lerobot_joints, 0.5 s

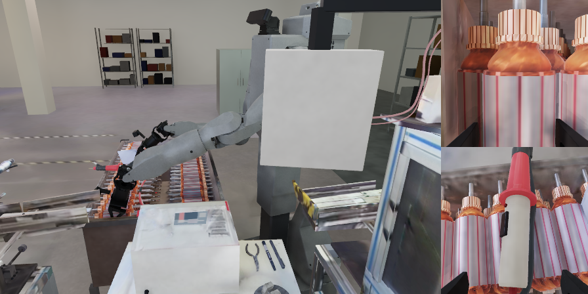R joints -10 -5 2 91 -29 -50 -33, 687 -284 164, 69 -22 -69, -32 -95 -2, 67. L joints 58 8 -69 -23 69 46 1, 822 98 66, 33 -19 -92, -20 -97 13, 53. Camera 765 1237 747, -32 -88 -34, -94 34 0
{"right_j1.pos": -10.1, "right_j2.pos": -5.4, "right_j3.pos": 1.5, "right_j4.pos": 90.5, "right_j5.pos": -28.8, "right_j6.pos": -49.9, "right_j7.pos": -32.5, "right_grip.pos": 74, "left_j1.pos": 58.2, "left_j2.pos": 8.0, "left_j3.pos": -68.8, "left_j4.pos": -22.9, "left_j5.pos": 69.4, "left_j6.pos": 45.8, "left_j7.pos": 1.0, "left_grip.pos": 59}

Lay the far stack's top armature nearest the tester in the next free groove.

{"right_j1.pos": -10.1, "right_j2.pos": -5.4, "right_j3.pos": 1.5, "right_j4.pos": 90.5, "right_j5.pos": -28.8, "right_j6.pos": -49.9, "right_j7.pos": -32.5, "right_grip.pos": 76, "left_j1.pos": 58.2, "left_j2.pos": 7.7, "left_j3.pos": -68.9, "left_j4.pos": -22.5, "left_j5.pos": 69.4, "left_j6.pos": 45.5, "left_j7.pos": 1.2, "left_grip.pos": 14}
